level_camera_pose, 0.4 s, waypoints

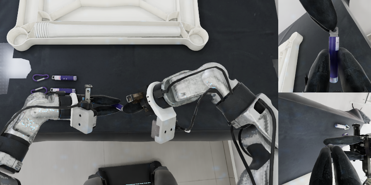R -9 586 122, -65 76 -9, -70 -63 -33, 3. L -43 609 132, 92 37 12, -12 54 -83, 12. Camera 719, 3 96 26, 100 -3 0
R498646280435576491430437467003 L489652283592537512488554417012

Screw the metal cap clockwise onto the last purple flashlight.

R497647281421560488439420498000 L490652283592536512489555417000
